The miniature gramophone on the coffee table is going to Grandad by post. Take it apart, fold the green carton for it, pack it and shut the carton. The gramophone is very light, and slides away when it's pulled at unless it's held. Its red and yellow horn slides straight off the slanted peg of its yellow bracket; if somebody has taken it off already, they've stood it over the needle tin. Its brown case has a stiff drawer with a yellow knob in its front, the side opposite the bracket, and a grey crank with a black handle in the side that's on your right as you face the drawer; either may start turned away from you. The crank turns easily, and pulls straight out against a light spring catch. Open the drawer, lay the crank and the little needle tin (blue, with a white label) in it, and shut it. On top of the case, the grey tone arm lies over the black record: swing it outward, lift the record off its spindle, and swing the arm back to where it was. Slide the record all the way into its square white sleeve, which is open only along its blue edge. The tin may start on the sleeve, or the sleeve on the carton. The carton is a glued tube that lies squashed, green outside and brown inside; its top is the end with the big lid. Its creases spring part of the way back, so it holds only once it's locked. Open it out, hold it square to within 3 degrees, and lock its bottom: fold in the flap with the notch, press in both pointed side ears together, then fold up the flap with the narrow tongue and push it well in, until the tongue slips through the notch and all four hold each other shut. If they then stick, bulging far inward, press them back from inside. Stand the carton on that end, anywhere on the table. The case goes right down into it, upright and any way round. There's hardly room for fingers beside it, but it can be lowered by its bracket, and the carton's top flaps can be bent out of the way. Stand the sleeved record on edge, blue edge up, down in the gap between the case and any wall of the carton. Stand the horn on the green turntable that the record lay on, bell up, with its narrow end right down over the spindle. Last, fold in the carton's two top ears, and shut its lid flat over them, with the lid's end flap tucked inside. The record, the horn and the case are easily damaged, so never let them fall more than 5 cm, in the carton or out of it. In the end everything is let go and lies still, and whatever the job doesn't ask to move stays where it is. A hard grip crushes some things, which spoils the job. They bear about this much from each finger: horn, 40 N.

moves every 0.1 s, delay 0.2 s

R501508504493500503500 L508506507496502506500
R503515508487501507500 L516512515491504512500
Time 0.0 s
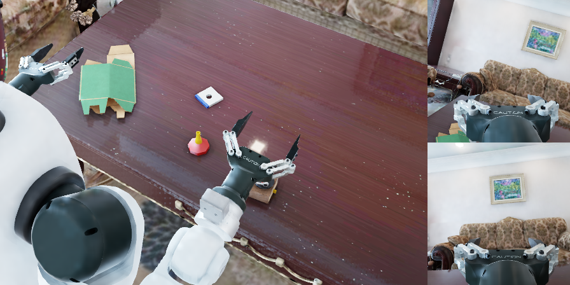C552 R529678406552482583585508448102e444701266 L417684471550498587583472451101e338697328

R503511509486501507500e534502496 L518508518492504514500e482532562
R502510510486500507500e540505499 L517508518492504514500e482530571
R499512512485499506500 L520510516491505514500
R501511511486500507500 L519509517492505514500
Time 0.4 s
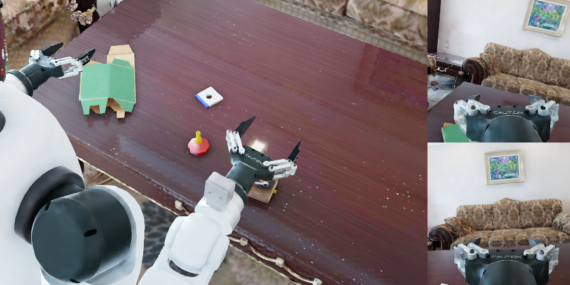C552 R530686409554504584584507446102e451702267 L423690477552518583585481451101e333705346

R501510511486500507500 L518512516492505514500e433470635
R502509511486500506500e576498512 L516517514491505517500e448454633
R501509510486500507500e619468498 L513518511490505517500e477452610
R500513508484499505500 L510516510491505516500
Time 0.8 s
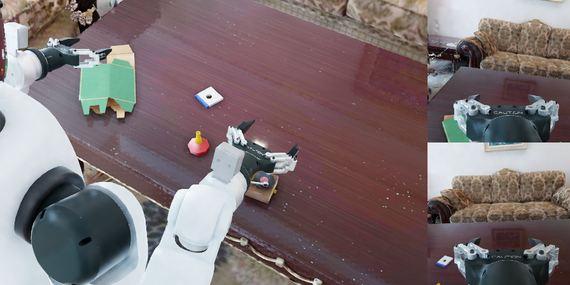C552 R531693413552530580583505444102e466706274 L431695483552539576584490447101e321705388

R500514506483499505500e595457520 L507517506490503514500
R501513505484500506500e578459528 L505518503488501512500e510465558
R502513503485500506500 L503520499486501511500e512468549
R501515503486500507500 L500520498486500511500
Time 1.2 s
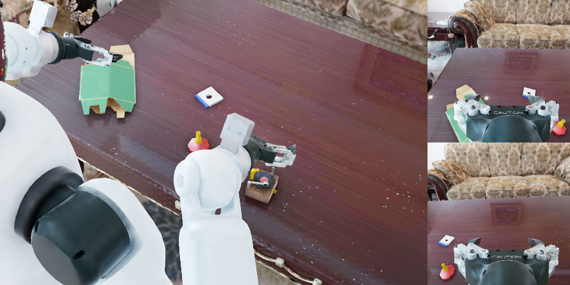C552 R530701415547554570582503443102e507693278 L436702485546561564582498443101e318689423

R500515501486500508500e536474528 L499521494486500511500
R500515499486500508500e533473526 L499521490486500510500e517483528
R500515497486500508500 L496521490486500511500e512468530
R498516496486500508500 L495520490486499511500
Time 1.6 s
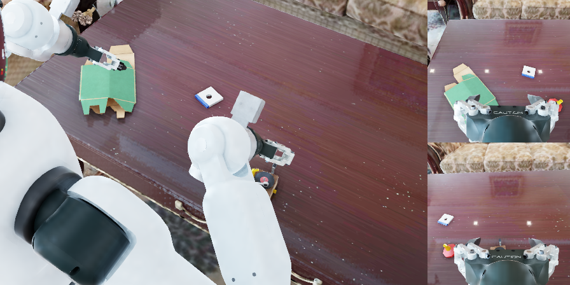C552 R528707415539571558582501443102e524683289 L436709483536578551582499443101e324681438

R500508499493500504500e515483514 L495513496492499507500
R500507499494501504500 L496512496493500506500
R498510495491501505500 L496513492491500506500e506475515
R498509498492500505500e513483514 L496512496492499506500
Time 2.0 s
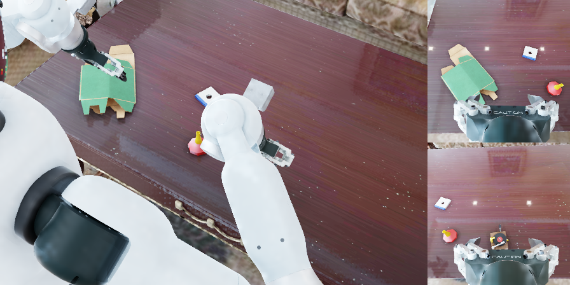C552 R526714413529585544582501443102e532676297 L435717478525591534582499443101e329669449

R501505499495500503500e512480507 L496509497495499505500
R502505498495500502500 L499504499498500502500e502486506
R499506498495500503500
R499506499495500503500 L498501501
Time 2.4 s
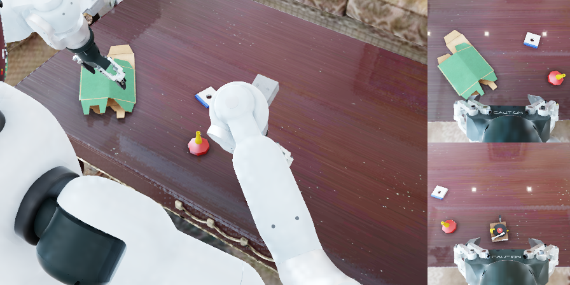C552 R525717411523591535582500443102e536670302 L434721475518595526582500443101e331662453

R500506498495501503500e509483508
R501506497495501502500e508483507 Le499482504
R501504498496500502500 Le498478505
R501502500 L498501501
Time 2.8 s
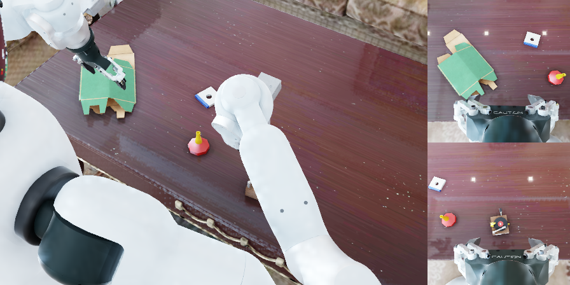C552 R524720410519594528582500443102e539666305 L434721475518595526582500443101e331659454

R502500500 L500502499
hold
hold
hold
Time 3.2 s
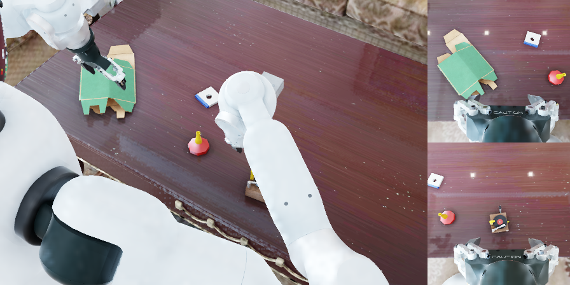C552 R524721410517595526582500443102e540664306 L434721475518595526582500443101e331656454

hold
hold
hold
hold
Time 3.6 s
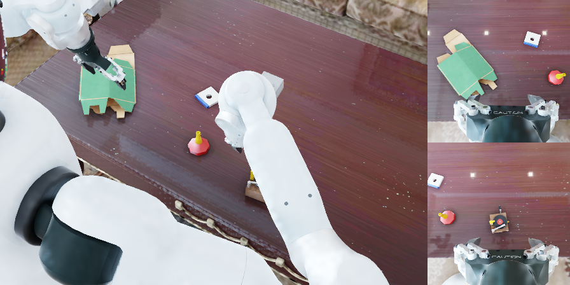C552 R524721410517595526582500443102e540664306 L434721475518595526582500443101e331655455

hold
R492508509506498498460
R484515518513495495460
R474520518514493496460
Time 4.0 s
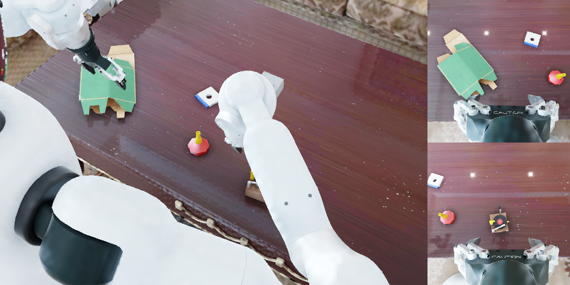C552 R524721411518594528582500443097e539665305 L434721475518595526582500443101e331654455

R473520517514493496462e497500489
R473521518514493495474e498499491
R475521517514492495486
R474521517514492496500
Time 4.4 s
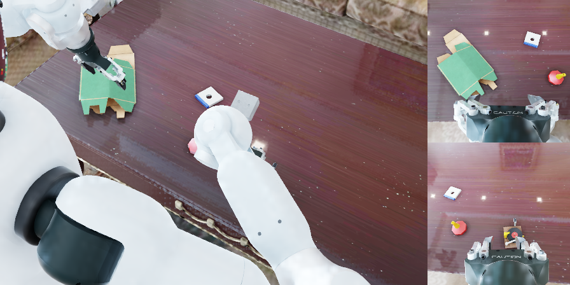C552 R517727421523584549587505451043e537668301 L434721476518595526582500443101e331654455

R476522515513493496500
R475522515513493496500
R477523515513494496500
R478523515513494496500
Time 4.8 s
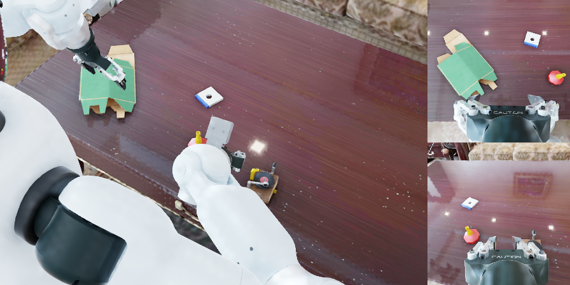C552 R508734430524568570592506462035e534672299 L434721476518595526582500443101e331654455

R480523515513494495500
R479524516513494495500
R478525518513494496500
R488518509507496498500
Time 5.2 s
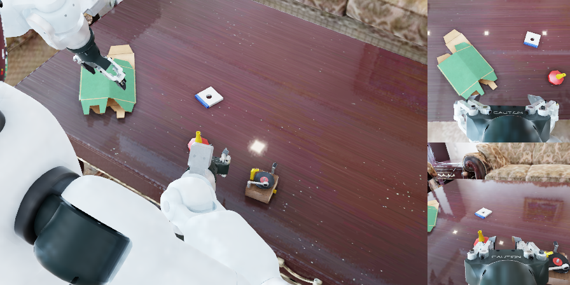C552 R500740438522549585596505472035e530680300 L434721476518595526582500443101e331654455

R491517507506497497500e488516501
R489511512510497496500e486520504
R487517510508497498500
R494511505504498498500
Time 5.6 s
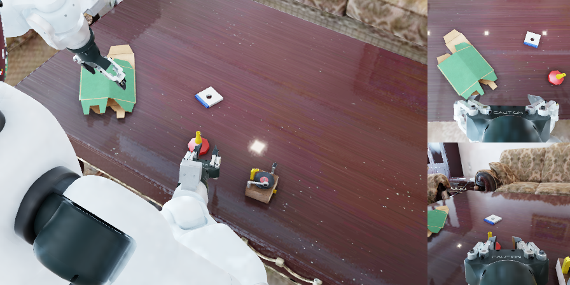C552 R494745444518534592598504480035e526688302 L434721476518595526582500443101e331654455

R495509504503498498500
R493507506504498499500
R492509505504498499500
R494507504504498499500
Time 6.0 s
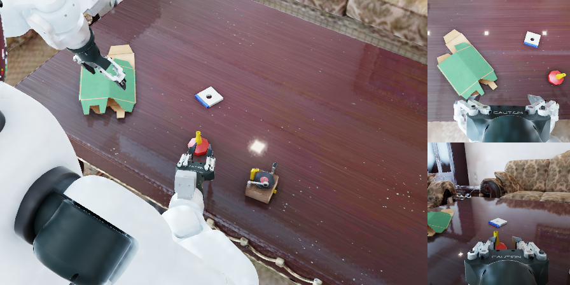C552 R491749447516526595599502483035e523693305 L434721476518595526582500443101e331654455

R495507503503498499500
R495506503503499498500
R494506503503499499500
R494506503502499499500
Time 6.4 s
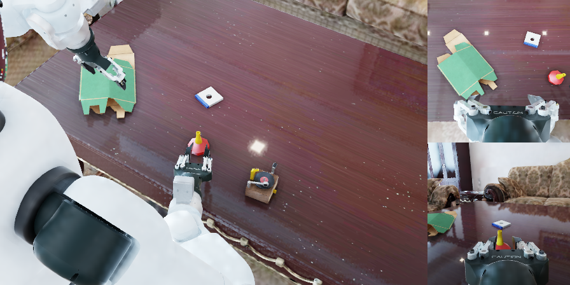C552 R489751450514520597599501486035e521696307 L434721476518595526582500443101e331654455

R497504501
R498502500
hold
hold
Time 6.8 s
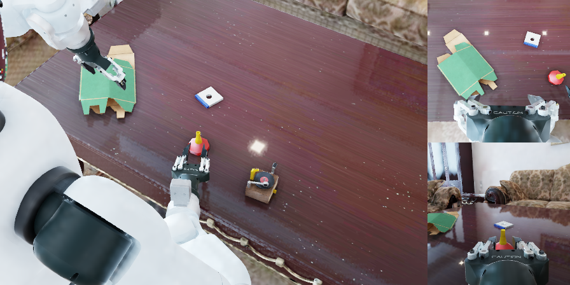C552 R487752451513518598599500487035e519698308 L434721476518595526582500443101e331654455

hold
R500502509500497501500
R500503517500495501500
R505500518501496499500
R504500515
R504501513500499500500
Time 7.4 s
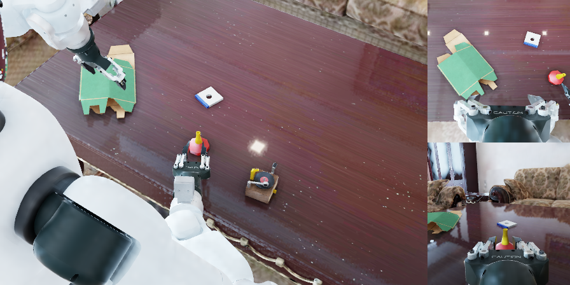C552 R487754454508518598600501491035e519698310 L434721476518595526582500443101e331654455

R502499512
R503499510500499500500
R501500509
R503500509
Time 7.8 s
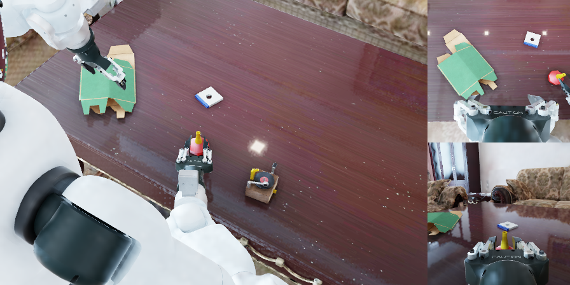C552 R487754459506518598600501493035e519698314 L434721476518595526582500443101e331654455

R502499509
R502499508
R502499505501500499494
R502499502501500499494
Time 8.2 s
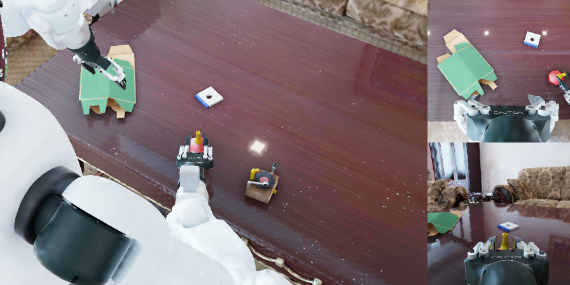C552 R488755462506518598600501494035e519699316 L434721476518595526582500443101e331654455

R501499501500500500488
R500499501500500500488
R500498501500500500488
R500498501500500500488
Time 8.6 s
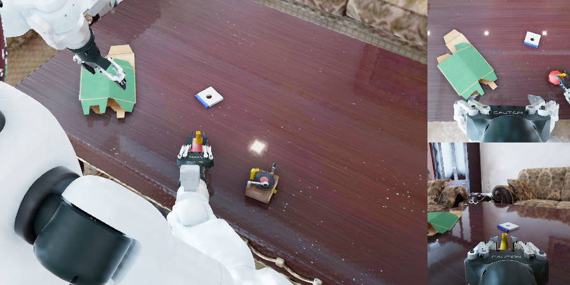C552 R488755462506518598600500494024e519699316 L434721476518595526582500443101e331654455

R500498501500500500490
R501498501500500500492
R501498501500500500493
R501499500500500500495
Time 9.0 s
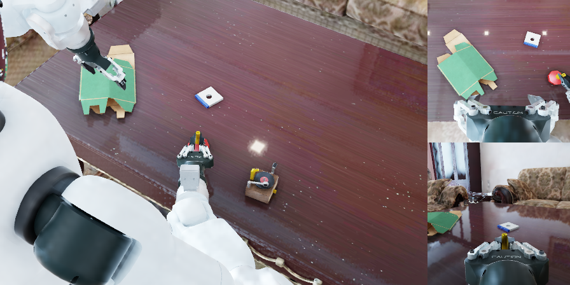C552 R488755462506518598600500494012e519699317 L434721476518595526582500443101e331654455

R500500500500500500495
R500500500500500500504
hold
hold
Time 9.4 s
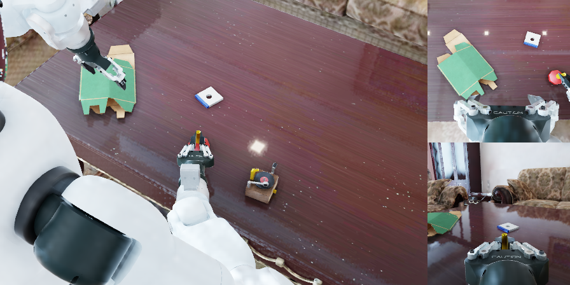C552 R488754463506518598600500494012e519699317 L434721476518595526582500443101e331654455

hold
R500489500
R500478500
R500481499493500501500
R499492497485500501500
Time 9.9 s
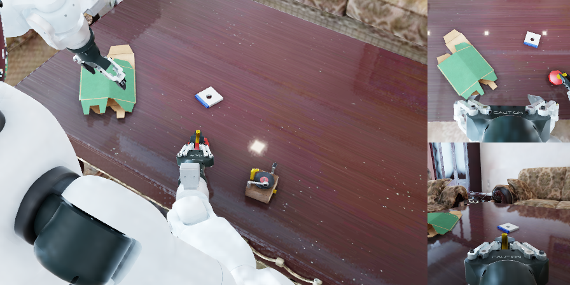C552 R488752462506519598600500494012e520698316 L434721476518595526582500443101e331654455

R498491497483499501500
R498490497483499501500
R499490498483500501500
R498491498483500501500e504496511
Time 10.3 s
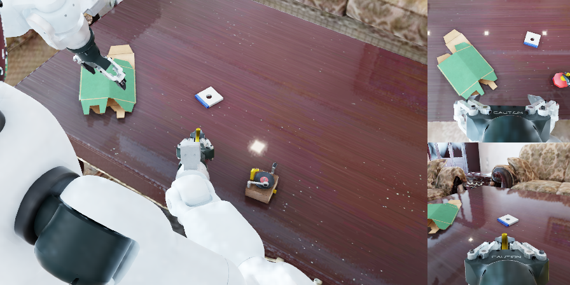C552 R488751460505541591600501494012e525693316 L434721476518595526582500443101e331654455

R498491499483500500500e503497516
R499491499483500501500
R499491500483499501500
R501492500483500500500
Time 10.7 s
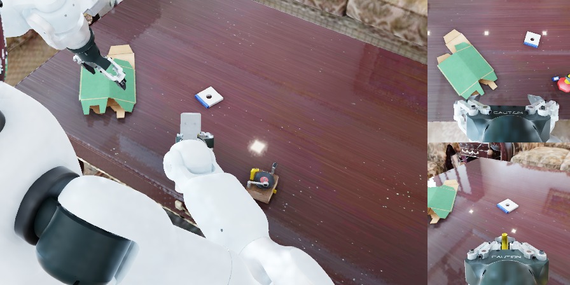C552 R488750458505565576600501493012e528690322 L434721476518595526582500443101e331654455

R501493499483500500500e517469542
R503494499483500500500e527444551
R509494500483500498500
R508495500482500498500
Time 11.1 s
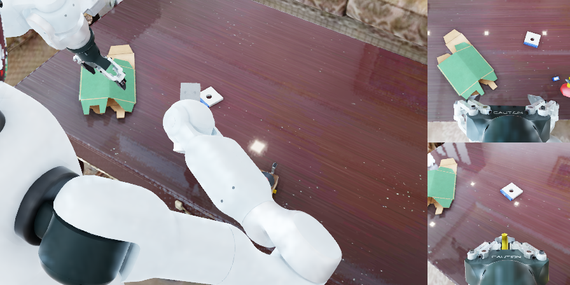C552 R486748455501583555600503494012e531682336 L434721476518595526582500443101e331654455

R506496499482499498500e506427555
R510495500483499497500e497418555
R512497502490500497500
R513497505498501497500
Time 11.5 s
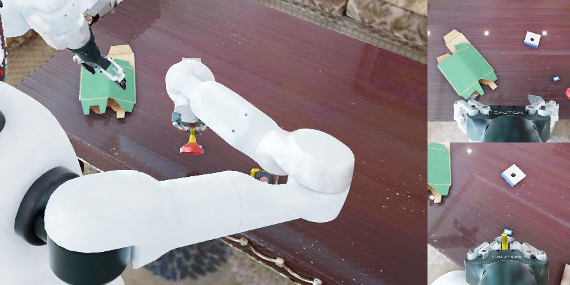C552 R485747453499595530600503494012e537657356 L434721476518595526582500443101e331654455

R505503498
R501502498
R501502499
R501502499
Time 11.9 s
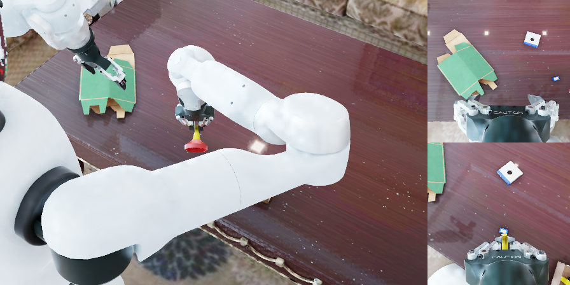C552 R487746454501597526600501494012e536646363 L434721476518595526582500443101e331654455

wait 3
R510494491495499500500 L506505498501504498460
R520487481490498499500 L512510496501509496460
R531478483490498497500e478402522 L513513494501511495460
R524484490494498497500e478429517 L508508497501506497460e496490500
R529490490495499496500 L507507496501505498470e498487502
